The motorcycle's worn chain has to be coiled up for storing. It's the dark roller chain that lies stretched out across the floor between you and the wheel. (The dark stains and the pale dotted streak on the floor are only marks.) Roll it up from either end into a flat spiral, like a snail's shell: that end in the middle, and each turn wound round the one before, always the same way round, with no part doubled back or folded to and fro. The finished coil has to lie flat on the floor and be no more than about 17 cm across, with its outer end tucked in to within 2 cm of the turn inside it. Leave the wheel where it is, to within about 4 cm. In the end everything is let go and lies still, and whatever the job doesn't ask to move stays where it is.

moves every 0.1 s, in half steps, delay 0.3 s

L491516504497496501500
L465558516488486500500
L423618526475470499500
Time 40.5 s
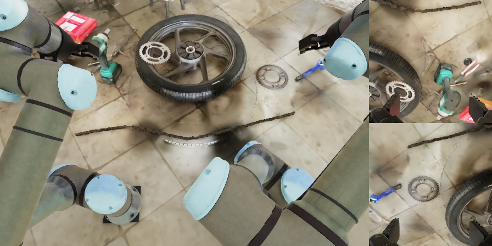C561 R600631387501587549400502498087 L417630380499587549400500498088

L382674522464456494500
L350714496457448490500
L335734461454442486500
L340734424457442483500
L364710401462446482500
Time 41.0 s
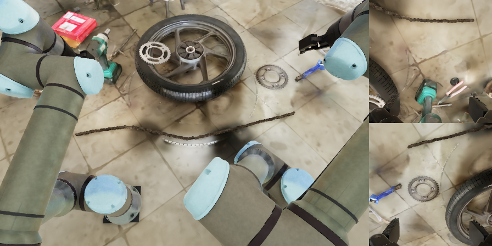C561 R600631387501587549400502498087 L398657383492595530403500475088

L400668399471456482500
L440606429479472488500
L476548467490488494500
L495512492
hold
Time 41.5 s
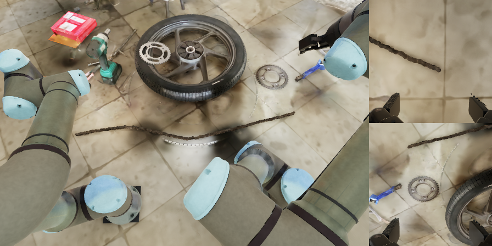C561 R600631387501587549400502498087 L370701364499600500420499440088

hold
hold
L500500500500472500460
L500500500500444500460
L500500500502406501460
L500500500502392501460
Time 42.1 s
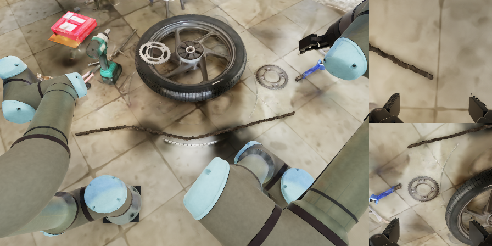C561 R600631387501587549400502498087 L369702363500600499422499438088

L500500500502380501474
L500500500500382500483
L500500500500382500495
L499500502500382500500
L499498502500382500500
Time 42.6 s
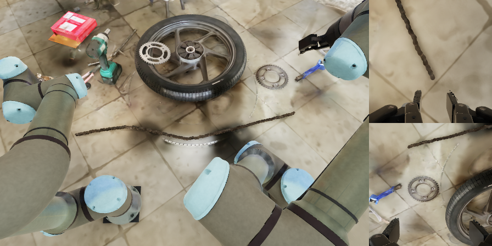C561 R600631387501587549400502498087 L370702363500600499494499400031

L499498502500382500500
L500498500500382500500
L499500502500380500500
L499500502500380500500
L499500502500380500500
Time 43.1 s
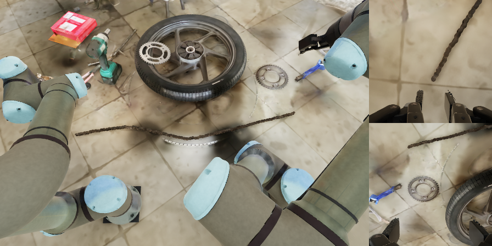C561 R600631387501587549400502498087 L370702363501600500577499436030

L499498502502382501500
L499498502502382501500
L497498501500382500500
L498500499500382500500
L498500499500382500500
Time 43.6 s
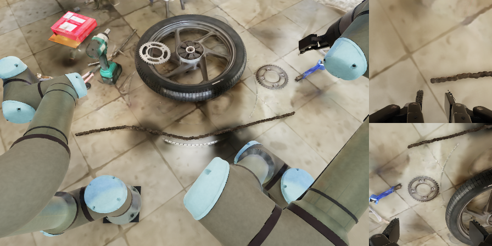C561 R600631387501587549400502498087 L370702363501600501597499525030

L499500502500382500500
L499498502500380500500
L499500502500380500500
L500500500500396500500
L500500500500412500500
